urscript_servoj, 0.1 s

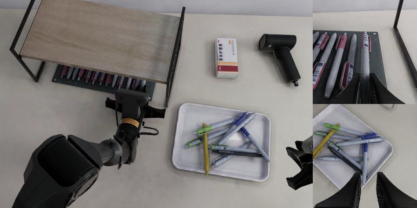R joints -25 65 -36 40 51 -81, 262 -297 188, 53 36 -77, 56 -83 0, 19. L joints -40 136 -59 -36 -52 9, 454 61 36, 92 -15 -36, -16 -99 1, 10. Camera 81 0 877, 37 2 -93, 5 -100 0
servoj([-0.4433, 1.1383, -0.6243, 0.6980, 0.8926, -1.4174]) # right
rq_move(207) # right
servoj([-0.7020, 2.3803, -1.0291, -0.6241, -0.9073, 0.1579]) # left
rq_move(231) # left

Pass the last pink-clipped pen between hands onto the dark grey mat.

rq_move(203) # right
servoj([-0.6691, 2.4597, -1.1375, -0.5966, -0.8903, 0.1689]) # left
rq_move(255) # left
